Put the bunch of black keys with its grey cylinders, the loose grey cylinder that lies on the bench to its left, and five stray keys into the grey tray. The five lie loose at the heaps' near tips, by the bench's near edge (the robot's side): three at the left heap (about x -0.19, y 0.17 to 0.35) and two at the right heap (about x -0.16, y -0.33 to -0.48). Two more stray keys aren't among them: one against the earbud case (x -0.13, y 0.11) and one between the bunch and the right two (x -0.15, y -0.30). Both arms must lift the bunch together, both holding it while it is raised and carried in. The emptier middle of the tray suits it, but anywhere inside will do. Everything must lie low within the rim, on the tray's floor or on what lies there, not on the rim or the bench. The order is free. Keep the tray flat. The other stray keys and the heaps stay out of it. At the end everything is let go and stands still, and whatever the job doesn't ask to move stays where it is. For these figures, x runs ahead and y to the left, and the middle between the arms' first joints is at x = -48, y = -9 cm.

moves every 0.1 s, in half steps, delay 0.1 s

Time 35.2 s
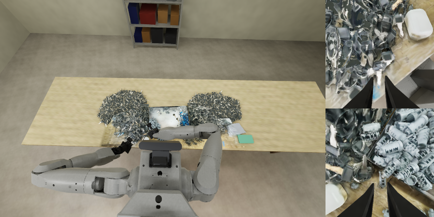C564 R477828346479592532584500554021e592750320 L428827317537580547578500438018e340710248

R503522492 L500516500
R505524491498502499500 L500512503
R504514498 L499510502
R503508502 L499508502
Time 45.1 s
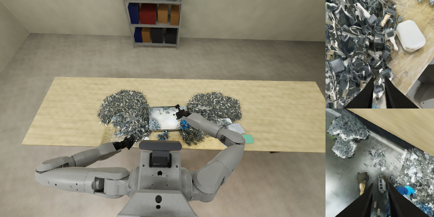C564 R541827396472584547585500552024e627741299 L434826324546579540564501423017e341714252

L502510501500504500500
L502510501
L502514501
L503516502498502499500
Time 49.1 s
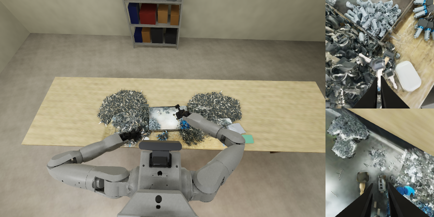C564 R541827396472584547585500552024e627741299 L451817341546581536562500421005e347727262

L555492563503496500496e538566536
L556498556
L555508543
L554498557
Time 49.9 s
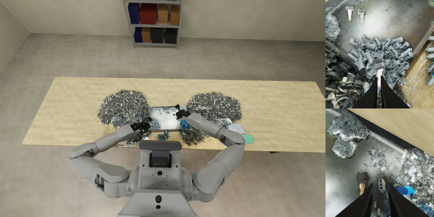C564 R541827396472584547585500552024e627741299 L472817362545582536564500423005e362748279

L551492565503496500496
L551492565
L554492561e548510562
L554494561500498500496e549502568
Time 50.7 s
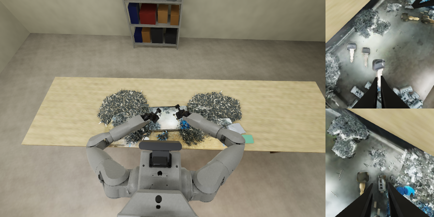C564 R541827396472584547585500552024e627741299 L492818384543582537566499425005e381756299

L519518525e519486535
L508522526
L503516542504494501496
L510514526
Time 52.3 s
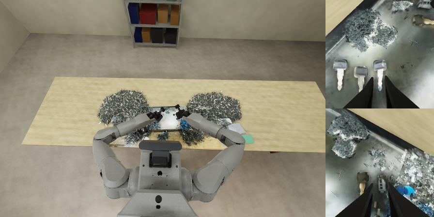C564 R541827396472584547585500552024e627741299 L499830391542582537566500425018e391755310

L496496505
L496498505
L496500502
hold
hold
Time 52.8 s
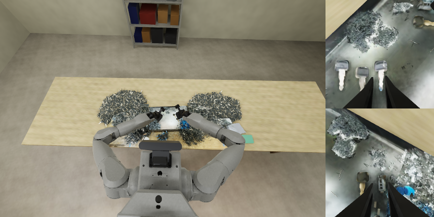C564 R541827396472584547585500552024e627741299 L499830391543582538566500425018e391755310

hold
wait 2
R495478494499502502500 L500476493500504500500
R489456484 L498452486500508500500
R479446469495502504500 L494440472501514498500
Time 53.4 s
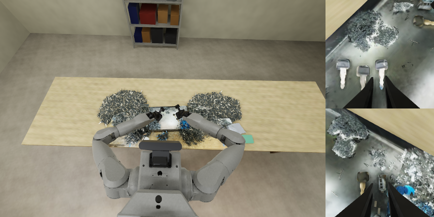C564 R540826395472584546586500552024e627740298 L499828390543582537566500424018e389754310

R475450463495504504500 L490440464501516498500
R471466452493506502500 L482458448500518500500
R464476445492506504500 L482474435500520500500e451460488
R459490438494504505500 L481488430500520500500e453464482
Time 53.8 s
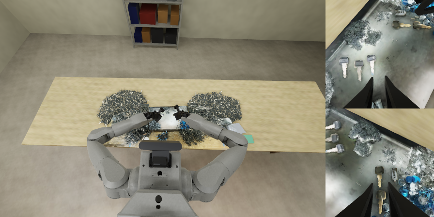C564 R535817388472585545588503548024e630739296 L498817382548581533557499418018e382748308

R460500437494504505500 L480492431501518498500
R462504435492504504500 L483490437504516498505
R460502437492504504500 L484496432501518498505
R460498441494504505500 L483502427500520500500
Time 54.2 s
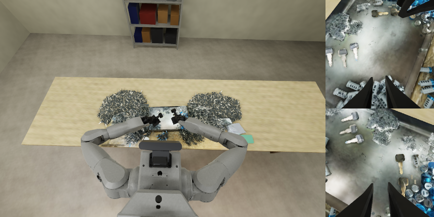C564 R528817376472587541589508545024e630741294 L495816369553580527546500411021e374743304

R458498443494506505500 L482500431501518498500
R458500440494506505500 L483496434501518498500
R453500436492504507500 L482498431501518498500
R453500436492504507500 L484498429501518498500e471496462
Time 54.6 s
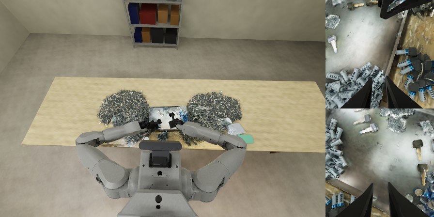C564 R521817365471588539591512540024e629745292 L492817355557580520533500406022e368740299

R457500444494504505500e487530487 L486500433500518497500e473502459
R470498464e489522491 L488504453498510499500
R473506466 L488516453496506502500
R479510469497502500500 L492510461499506502500
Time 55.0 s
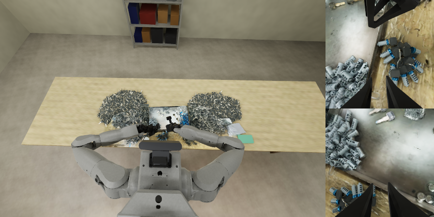C564 R515817356470588537591516537024e628749290 L490816345559579515524500403022e364739293

R479506471 L494508462
R478504470 L492508468500504500500e491510473
R485502481498500503500 L495508476e494514475
R492506491 L497516480
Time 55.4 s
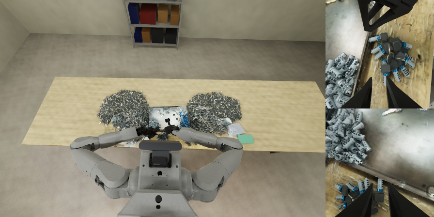C564 R512818351470588536592516536024e626751290 L489817340560579514521501402022e362739290

R495512496 L498520483
R495514496e497496510 L500518490
R494516495e496494512 L500516493
R496514499 L499520492
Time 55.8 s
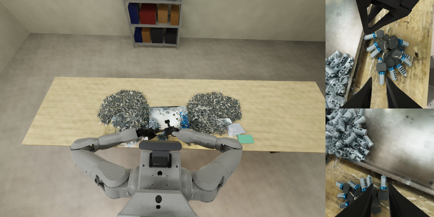C564 R511822347469589534592518536024e626751290 L488819337560579513521501402022e362741288

R497502513 L499518492
R497498510 L502512494
R498498506 L502506497
R498496506 L502502497
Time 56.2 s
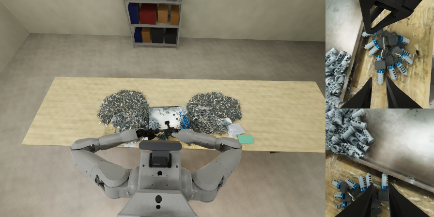C564 R510823347469589534592518536024e626751290 L488821337560579513521500402022e362741288

R498496506 L502502497
R499498504
R499498504
R499498504
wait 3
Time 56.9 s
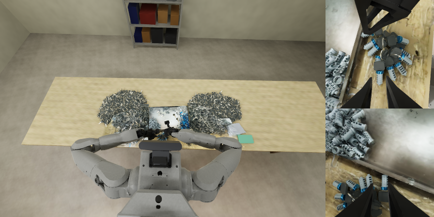C564 R510823348469589535592518536024e625752291 L488822336560579513520500402022e362742288

hold
R502506501500500497500 L502506501
R502512501498500496500 L503512500
R500514500495502496500 L503516500
R501516498495502496500 L504516498498498499500
R501514496 L504512501
R501514496495500496500 L504512501
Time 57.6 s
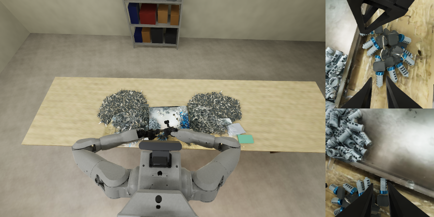C564 R510825349471589534592517534024e624752292 L489825336560579513521500402022e363743288

R501516496495502496500 L504512501e505516491
R500518497495502496500 L503514500e506516489
R500500500500500500500 L500500500
R500500500 L500500500500500500500
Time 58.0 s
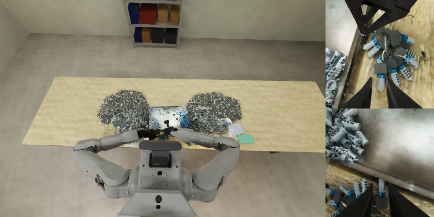C564 R510826349474591533593515533024e623753292 L489826337560579513521500402022e364745287

R501504498 L501496506
R501504496
R502504497 L500496503
R502504497 L500496503
R506504489495502496496 L499500502
R509504485492502494500 L498506499500498500500
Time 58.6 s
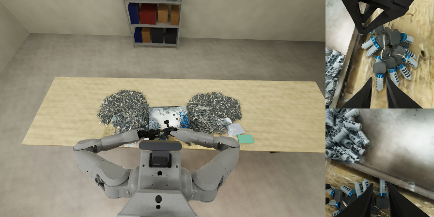C564 R510826349473591533593515533024e623753292 L489827336560579513521500402022e364745287

R507502488494502495500 L498504499
R500506493 L501506498
R498510496e498494509 L501510498
R496514495e498496509 L501512498
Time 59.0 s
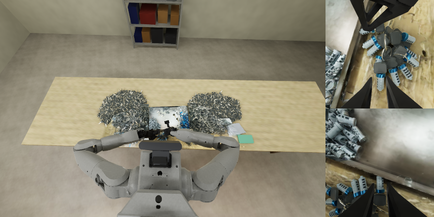C564 R512827348476592531594513532020e623753292 L489827337560579514522501402022e364746287

R497514500 L501514496
R499510504 L500510497
R498510499 L500510497
R500512497 L501510498
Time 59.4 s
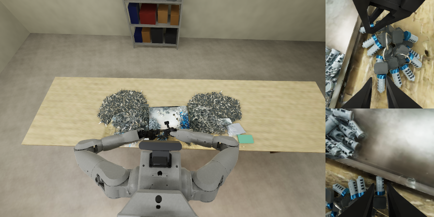C564 R512830348477592530594513532020e622753293 L489829337560579514522501403022e365746287

R498510499 L500508497
R500506497 L501504496
R498502496 L501502496
R498500496 L501502496
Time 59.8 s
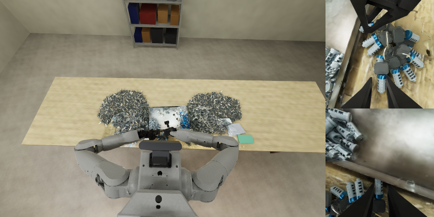C564 R512831348477592531594513532020e622753294 L489830337560579514522501403022e365747287

R498500496
R498502496
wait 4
R498500499500500500480 L500500500500500500478
R500500500500500500480 L500500500500500500478
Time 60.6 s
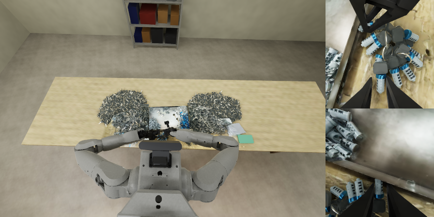C564 R512831348476592531594513532016e622753294 L489830337560579514522500402017e365747287

R500500500500500500489 L500500500500500500489
R500500500500500500489 L499500502500500500489
R500500500500500500489 L499502502500498500489
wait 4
R500484490 L499484492
R499466482 L498466483
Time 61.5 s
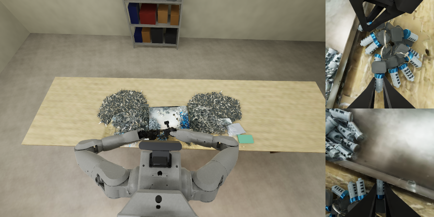C564 R511831348476592531594513532012e622753293 L490830337560579514522501402012e365747287

R499442484 L498444486
R499428494 L498428499
R506434528 L507432533
R516444555 L515444559
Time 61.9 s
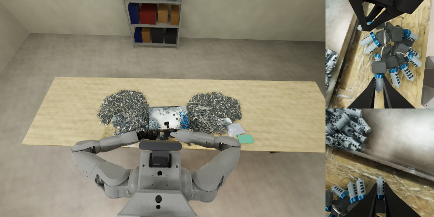C564 R511823344477593529594513532012e624751293 L490822332559580512522499403012e363744286

R525466570 L524466574
R529482573e509464525 L530482576
R529492573e506466525 L531490577
R530490579 L530492579
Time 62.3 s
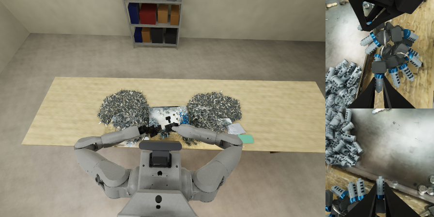C564 R515818356477593530594513532012e625746297 L494817344559579513522499403012e367744293

R531492577 L531490582
R530494576 L529490580
R528494575 L526492581
R527492576 L526492581e544512539
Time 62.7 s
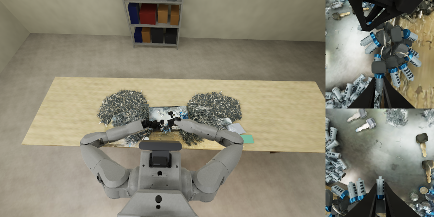C564 R521818369477593529594513532012e625742300 L499817357560579513522499402012e374747301

R527502576 L526500581e546514535
R525510570 L525508572
R517510543 L516508548
R509518525e493494512 L510514530
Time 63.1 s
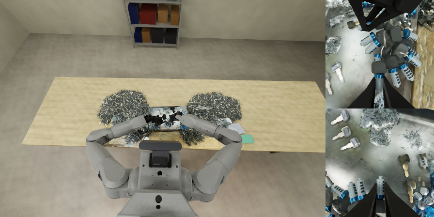C564 R526820381476593530594513533012e623741303 L504819369560579513522499402012e382750307

R505524516e493498510 L503522522
R504524518 L501526521
R505520514 L501520518
R501512511 L500512513
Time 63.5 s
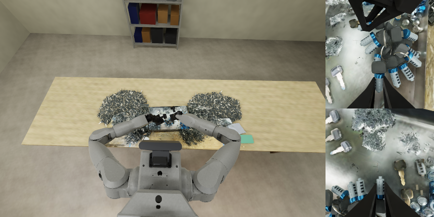C564 R527825384477592530594512533012e621741305 L505824373560579514522500402012e385751308

R500510507 L497512508
R499512504 L498512506
R500514503 L497512508
R500514503 L496514505
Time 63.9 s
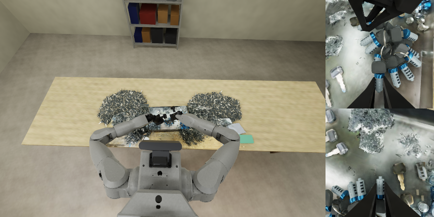C564 R527827385477592531594513533012e620742305 L505826374560579514522500402012e386752309

R500514503 L498512506
R499508504 L497508508
R500502503 L497502508
R499498504 L498498506
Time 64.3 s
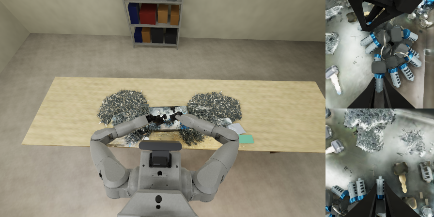C564 R527830385477592530594513533012e620743305 L505829373560579514522500402012e387753308

R501496506 L496498505
R499496504 L498496506
R501496506 L496498505
R499496504 L496498505
R499496504 L498498503
R500496503
hold
R499498502500500500514 L500498503500500500514
R500498503500500500512 L499500502500500500512
R500500500500500500511 L500500500500500500511
R502506494 L502500494
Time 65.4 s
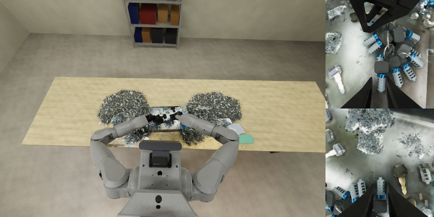C564 R527829386476592531594513532022e620743305 L505829375560579515523500403022e387753308

R502506494 L503502492
R502502497 L501502496
L501502496
R502470497 L498468496
R505438496 L495436496
R512408491 L487404497
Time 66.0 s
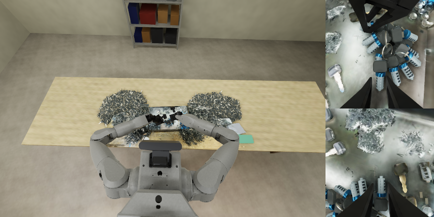C564 R527828384476593530594514532023e621742305 L505826373559579514523500403022e386752308

R523384503 L479388504
R530384500 L472394496
R530398493 L472404491
R519440495 L480444493
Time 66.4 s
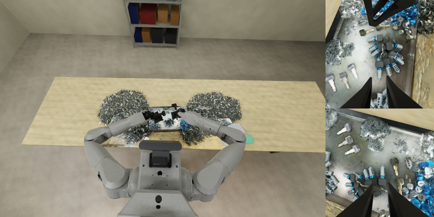C564 R530808383476592530594514532023e627735303 L502806373560579514523500403022e379745308

R510478497 L491480498
R503498500
R498504496 L501504496
L500504497
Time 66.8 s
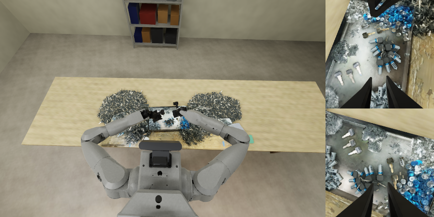C564 R532801384476592532594513532023e630731302 L500800373560579515523501403022e376742308

hold
hold
hold
hold
hold
